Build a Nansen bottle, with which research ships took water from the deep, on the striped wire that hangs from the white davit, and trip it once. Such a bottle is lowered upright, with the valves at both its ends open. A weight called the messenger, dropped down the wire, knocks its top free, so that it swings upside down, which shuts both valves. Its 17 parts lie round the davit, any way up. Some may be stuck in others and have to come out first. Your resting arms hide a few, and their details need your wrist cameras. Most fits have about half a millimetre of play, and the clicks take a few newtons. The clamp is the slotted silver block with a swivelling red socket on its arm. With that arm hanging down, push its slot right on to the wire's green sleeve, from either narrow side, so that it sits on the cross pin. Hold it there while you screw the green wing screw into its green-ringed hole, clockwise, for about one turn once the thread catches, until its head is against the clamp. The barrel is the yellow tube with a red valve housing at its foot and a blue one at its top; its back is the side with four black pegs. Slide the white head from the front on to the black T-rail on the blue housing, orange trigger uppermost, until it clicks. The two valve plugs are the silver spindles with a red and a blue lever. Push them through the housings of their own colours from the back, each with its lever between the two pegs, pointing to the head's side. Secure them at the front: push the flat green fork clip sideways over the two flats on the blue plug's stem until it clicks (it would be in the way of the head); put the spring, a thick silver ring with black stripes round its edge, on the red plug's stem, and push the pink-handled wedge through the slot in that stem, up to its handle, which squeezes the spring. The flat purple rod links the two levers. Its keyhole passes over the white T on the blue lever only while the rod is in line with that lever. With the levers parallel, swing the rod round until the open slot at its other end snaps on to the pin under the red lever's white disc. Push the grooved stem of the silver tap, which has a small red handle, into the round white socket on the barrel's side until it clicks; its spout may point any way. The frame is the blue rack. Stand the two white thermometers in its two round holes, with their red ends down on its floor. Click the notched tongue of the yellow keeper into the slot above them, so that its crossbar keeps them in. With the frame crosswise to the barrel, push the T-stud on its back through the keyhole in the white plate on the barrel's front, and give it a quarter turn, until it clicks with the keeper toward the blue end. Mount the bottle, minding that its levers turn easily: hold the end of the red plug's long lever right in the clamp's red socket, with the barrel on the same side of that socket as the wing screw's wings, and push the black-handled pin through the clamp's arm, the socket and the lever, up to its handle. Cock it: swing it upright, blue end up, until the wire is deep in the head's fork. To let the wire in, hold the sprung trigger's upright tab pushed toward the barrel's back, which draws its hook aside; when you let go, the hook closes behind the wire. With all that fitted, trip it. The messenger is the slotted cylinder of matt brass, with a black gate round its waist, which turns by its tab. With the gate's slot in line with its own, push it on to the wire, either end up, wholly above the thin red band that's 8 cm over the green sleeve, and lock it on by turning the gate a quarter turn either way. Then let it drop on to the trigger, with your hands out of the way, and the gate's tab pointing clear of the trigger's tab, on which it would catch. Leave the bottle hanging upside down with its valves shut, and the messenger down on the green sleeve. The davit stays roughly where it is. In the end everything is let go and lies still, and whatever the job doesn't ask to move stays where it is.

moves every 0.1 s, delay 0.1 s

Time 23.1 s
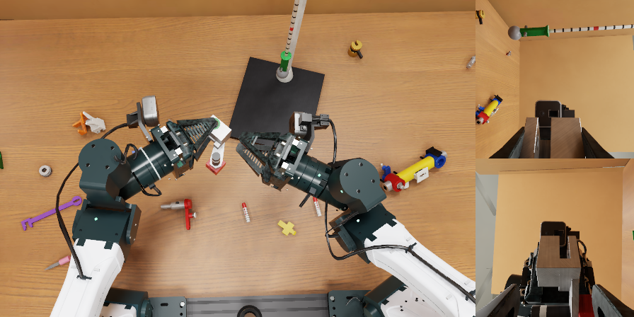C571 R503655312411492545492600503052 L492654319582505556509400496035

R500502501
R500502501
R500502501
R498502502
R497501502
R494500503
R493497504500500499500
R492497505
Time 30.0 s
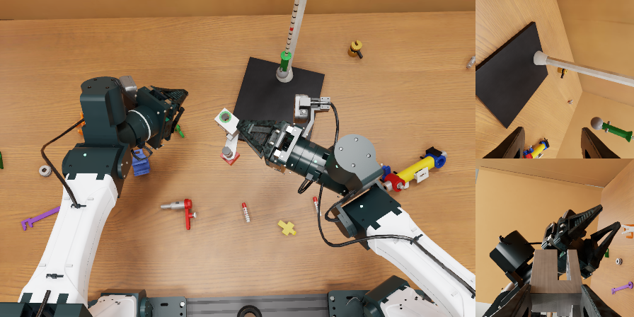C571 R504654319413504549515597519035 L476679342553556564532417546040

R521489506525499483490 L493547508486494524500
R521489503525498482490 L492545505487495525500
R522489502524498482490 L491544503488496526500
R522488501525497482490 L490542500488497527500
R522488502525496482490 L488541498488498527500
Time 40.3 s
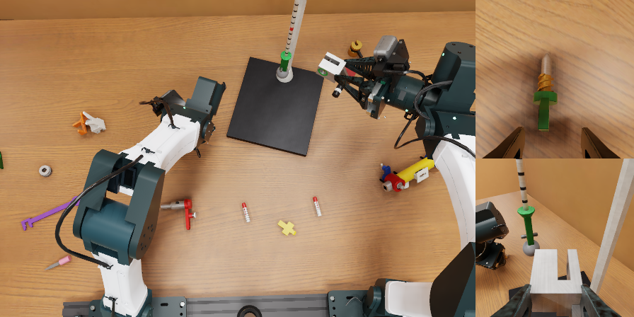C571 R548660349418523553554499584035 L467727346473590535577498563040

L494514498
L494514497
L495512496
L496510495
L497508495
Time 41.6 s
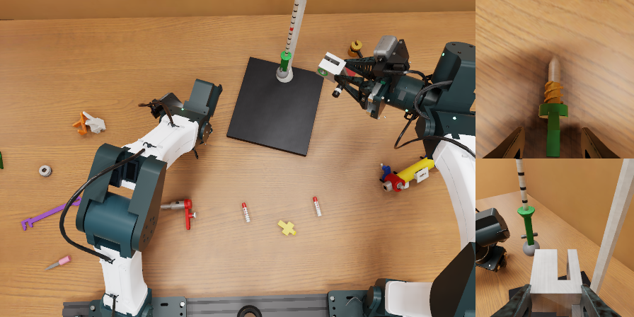C571 R548660349418523553554499584035 L466731346472590533577500563040

hold
hold
L501501499500500500460
L501501499500500500460
L501500499500500500486
L501500499500500500495
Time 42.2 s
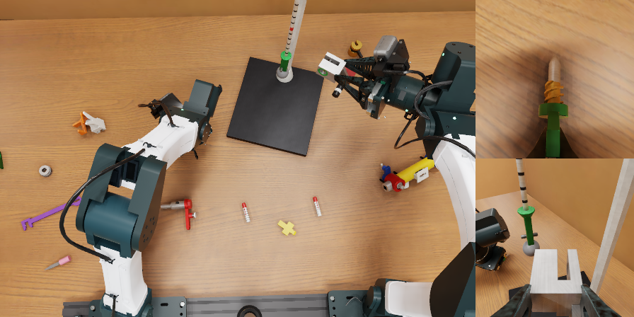C571 R548660349418523553554499584035 L465731346473590533577500563006

L501500499500500500495
L501500499500500500495
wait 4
R500501500500499499490 L502489504502500500495
R499501500 L504479509504500499495
R498502500501495498490 L504475508504500499495
R496503499501493498490 L505472508504500498495
R494503499502489498490 L510467510506500496495
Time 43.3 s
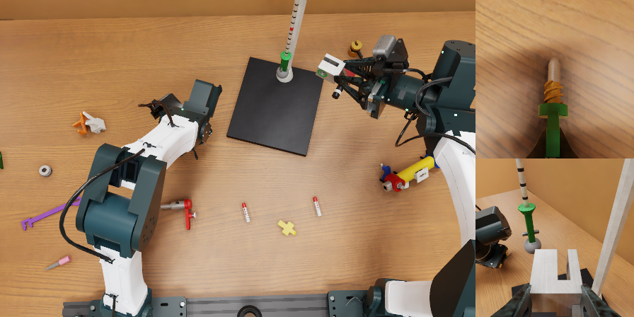C571 R547661349417525550552502585035 L465731344472591531577502563005

R493502498503486498490 L515462512508500494495
R488499497506483499490 L519464512511500490495
R484496495508482500490 L523469509512499487495
R483494495509483501490 L529472509513499483495
R483493496509485502490 L532475505512500480495
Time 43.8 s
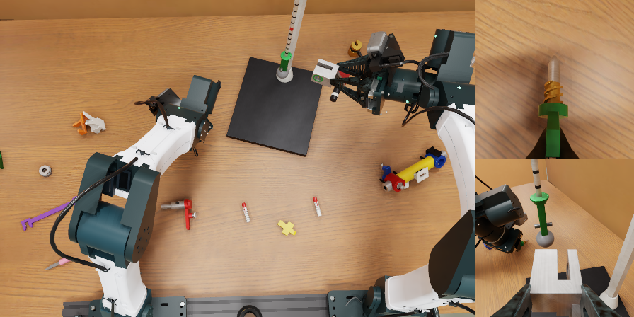C571 R545663349411528535538505592035 L469724346479590539577490564005

R483493496509488503490 L534473507513500477495
R483494496507490503490 L536470507514501476495
R484499495503493503490 L537467505513502475495
R486504494501495502490 L538467502512503475495
R488504495500497502490 L538465501512504474495
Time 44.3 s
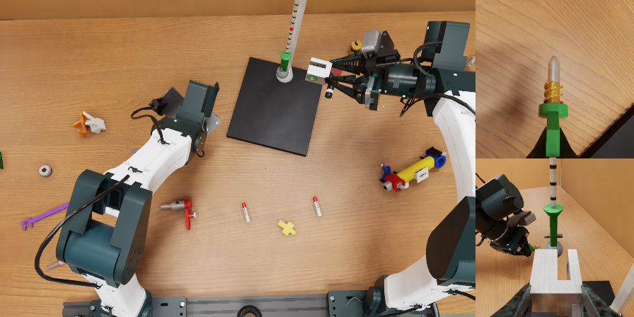C571 R542661349408525530530497595035 L479718349502584554570460559005

R491505494498497502490 L539463500512504474495
R491505492496497502490 L538461496511506474495
R492504492496497502490 L538459494511507474495
R492503493497497502490 L537456492511508474495
R492502494498497502490 L538455489510509475495
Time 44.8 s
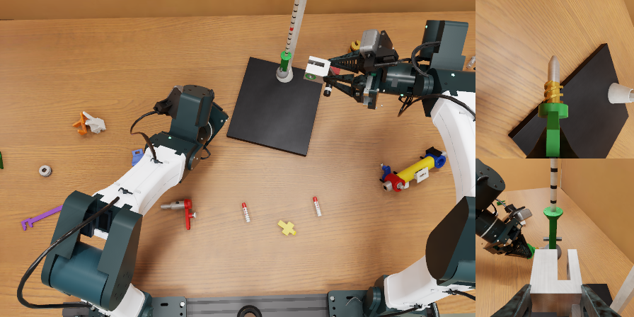C571 R542661349408524530530497595035 L490707350528569567556432547006

R492502494498497502490 L537454485510511475495
R492501494498497502490 L535453483510512475495
R492501494498497502490 L533452479509513476495
R492501495499497502490 L532451476509514476495
R492501495499497502490 L532450473509515477495
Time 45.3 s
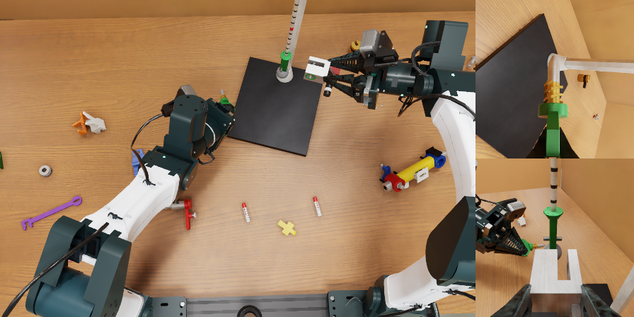C571 R542661349408524530530497595035 L500693346551547572538412530006

R492501495499497502490 L530451470509516478495
R492500495499497502490 L523464475506513484495
R492500495499497502490 L521465473505514485495
R492500495499497502490 L520462469507515484495
R492500495499497502490 L518464473507514486495
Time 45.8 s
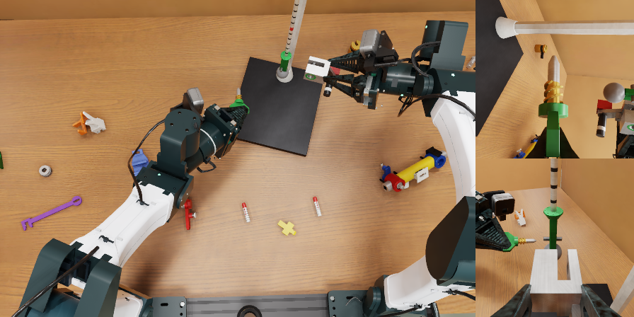C571 R542661349408524530530497595035 L507682339568527568522404516006

R492500495499497502490 L517465471506514487495
R494500495499497502490 L515469471505514489495
R496501497 L514469471506513489495
R498502498 L512472476505511491495
R499502498 L511477478504510493495
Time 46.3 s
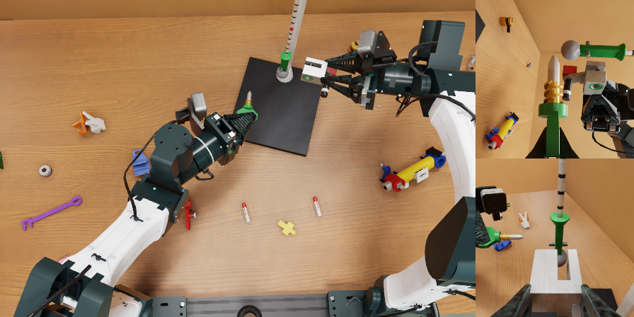C571 R540661349407523528528497596035 L510673331578513561511401507006

R499502499 L510479480504510493495
R499502499 L509478480504509494495
R499502499 L508480481504509494495
R499502499 L508480482504508495495
R499502499 L507483486503507496495
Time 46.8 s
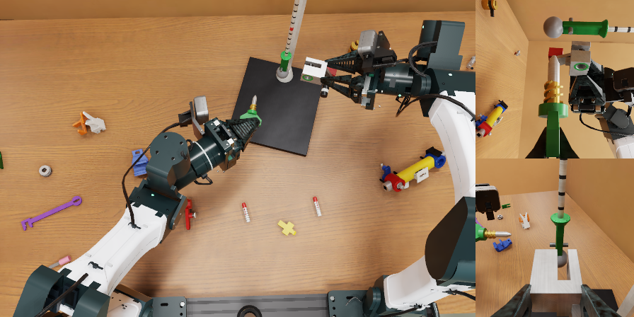C571 R540661348407523527527497596035 L511670327582507557506400504006

L507483485503507496495
L507482485504507496495
L507481484504507496495
L506483486504506496495
L506484488504505497495
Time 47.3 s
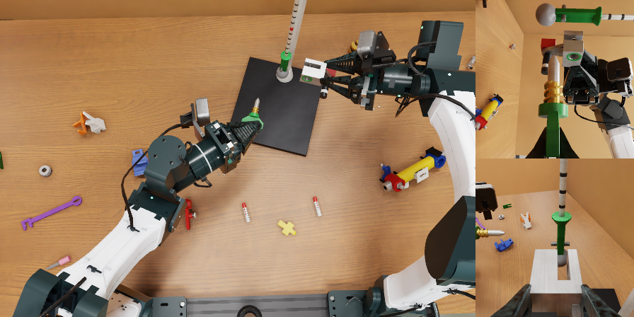C571 R540661348406523527527498596035 L512669325584505554504400503006

L505487490503505497495
L505487491503505498495
L505487491502504498495
L505487492502504498495
L505487492502504498495
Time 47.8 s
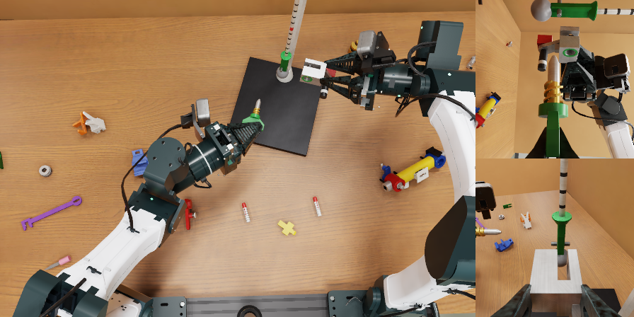C571 R540661348406523527527498596035 L512668325584504554503400502006

L505487492502504498495
L505487492502504498495
L505487492502504498495
L505487492502504498495
L505487492502504498495
L504489494502503498495
L503492496502502499495
L502494499
L501495499
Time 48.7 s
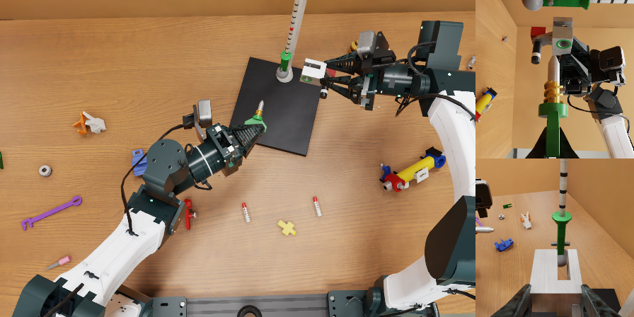C571 R540661348406523527527498596035 L513666323586502551502400501006

L501495500
L501495500
L501495500
L501495500
L501495500
L500495500
L500495500
L500496501
L500497501
L500497501
L500497501
R496499501 L500497501
R492499502 L500497501
R491499503 L500497501
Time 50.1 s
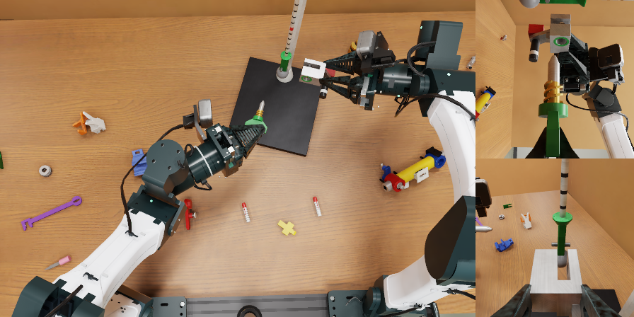C571 R539661349406522526526496596035 L513666323586502551502400501006

R491501503 L500497501
R494503502497501500490 L500497502
R494504502496501500490 L500497502
R494505503496502499490 L500498501
R494505504497502499490
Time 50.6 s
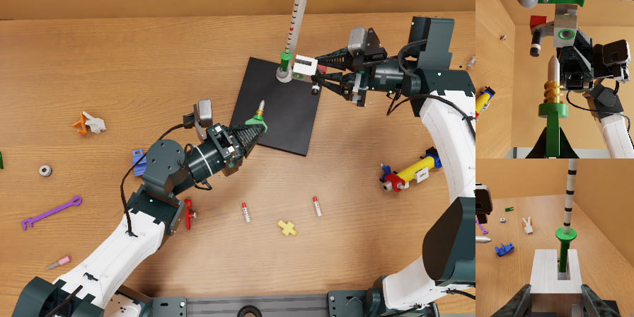C571 R535659349405521525524496597035 L514666323586501551501400500006

R497506504496502499490
R500507503496503499490
R502507503497503499490
R502506502497503499490
R502506501497502499490
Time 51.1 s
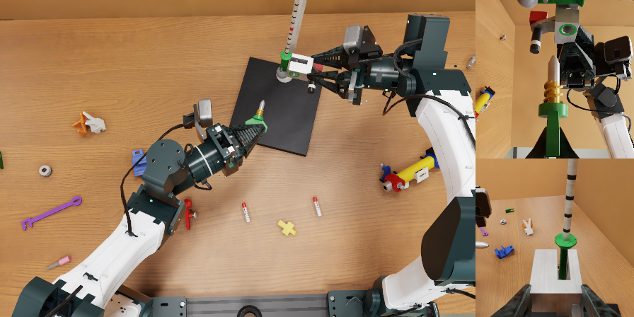C571 R534659350405521524524497597035 L514666323586501551501400500006

R502506501498502498490
R502506502498502498490
R502505502499502498490
R502505503
R502504503
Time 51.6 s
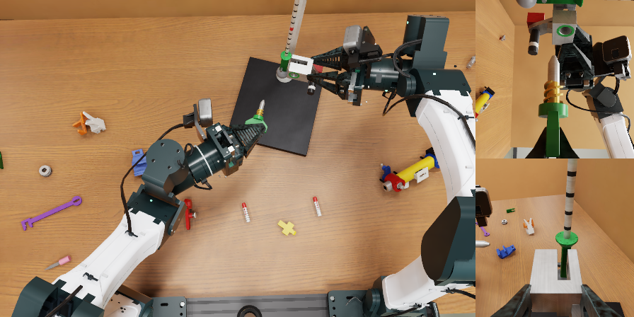C571 R534660349405521524524498597035 L514665323586501551501400500006

R502504503
R502504503
R502505503
R502504503
R502504502
R501503502
R501503502
R501503501
R501503501
R501503501
R501503501
R501503501
R501503501
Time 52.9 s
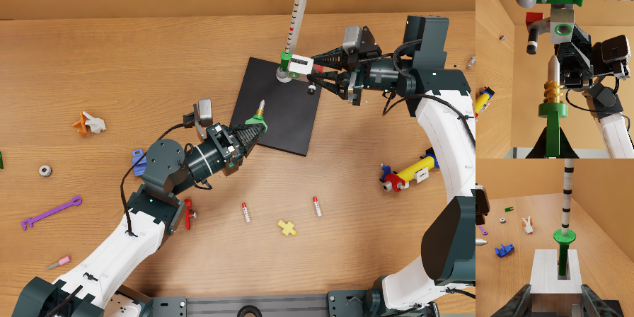C571 R534660350406522525525498597035 L514665323586501551501400500006

R501502501
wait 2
R500502500
R499502501
R499502501
R499502500
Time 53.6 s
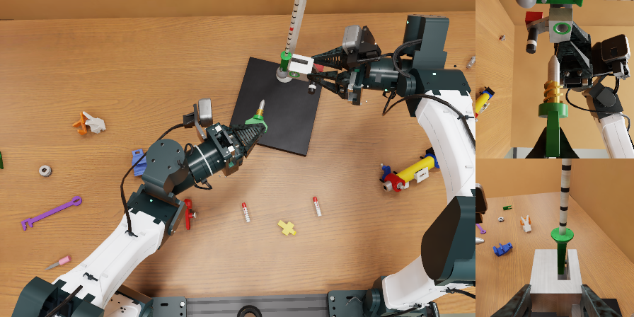C571 R534660350406523526526497597035 L514665323586501551501400500006

R499502500
R499502500
R499502500
R499502500
R499502500
R499502500
R500502500
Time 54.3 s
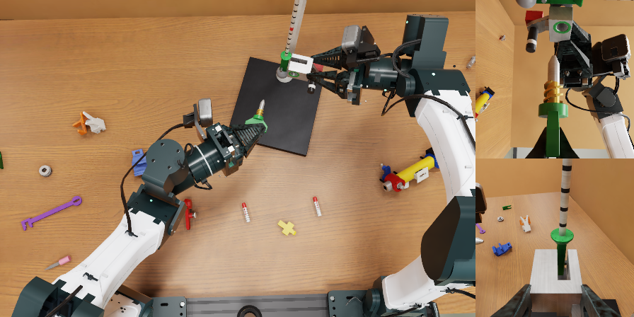C571 R534660350406523526526497597035 L514665323586501551501400500006

hold
hold
R500501500
R499501500
hold
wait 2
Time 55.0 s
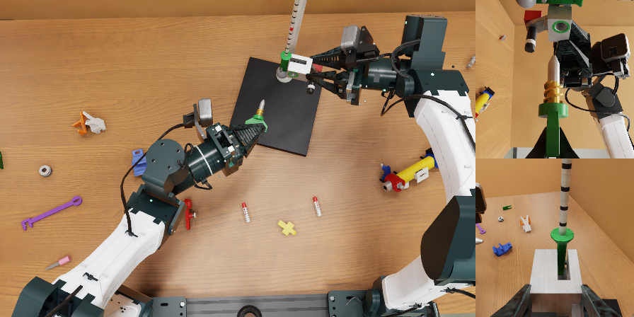C571 R534661350406523526526497597035 L514665323586501551501400500006

hold
R498501500
R496500501
R497500500
hold
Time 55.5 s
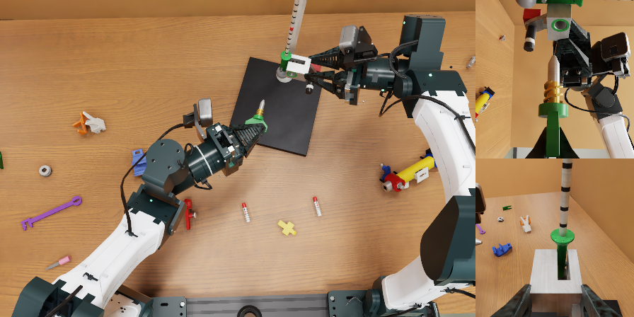C571 R533661350406523526526498597035 L514665323586501551501400500006

hold
hold
hold
R496500501
R494501502
R494501502
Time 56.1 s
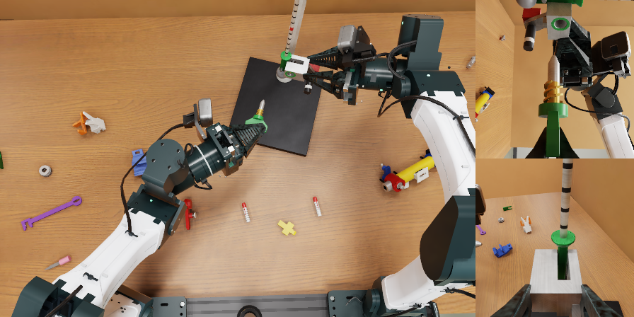C571 R532661351406523525526498597035 L514665323586501551501400500006

R493502502
R492502502
R493502502
R494502502
R496502501
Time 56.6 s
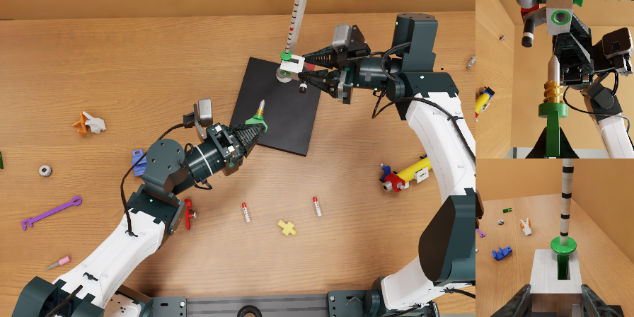C571 R530661351406522526526498597035 L514665323586501551501400500006

R498502501
R499502501
R499502501
R499503501
R499502501
R499502501
R499502501
R499503501
R499502501
R499502501
R499502501
R499502501
R499502501
R499502500
R499502501
R499502501
R499502501
R499502501
R499502500
R499502501
R499502501
R499502500
R499502500
R496502501
R494502502
R493502502
R492503502
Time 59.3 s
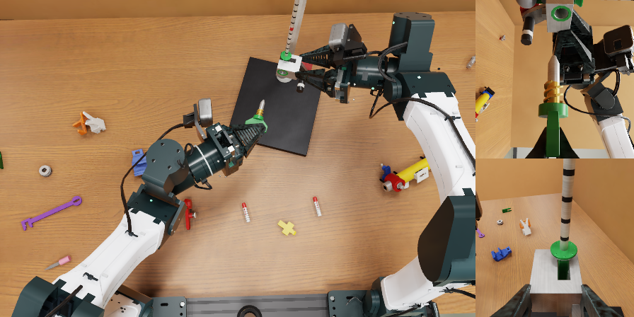C571 R528661352406523526526498597035 L514665323586501551501400500006

R491503502
R492503502
R494503502
R497503501
R498503501
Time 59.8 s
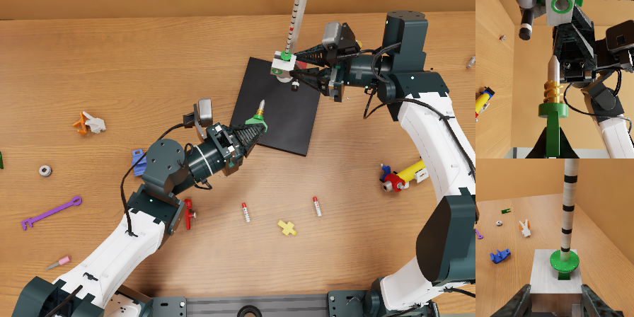C571 R526661352406523526526498597035 L514665323586501551501400500006

R498503500
R499503500
R499503500
R499503500
R499503500
R499503500
R499503500
R499503500
R501504501
R504505502499501499490
R505505503
R507505503499502499490
R507505504
R507505504
R507505504
R508505504
R508505504
R507506504499503499490
R508505505499503499490
R508506505499503499490
R508505504
R508505504
R508505504
R508505504
R508505504
R507505504
R506505503
R505505503
R505505503
R505505503
R506506503
R506507503
R506507503
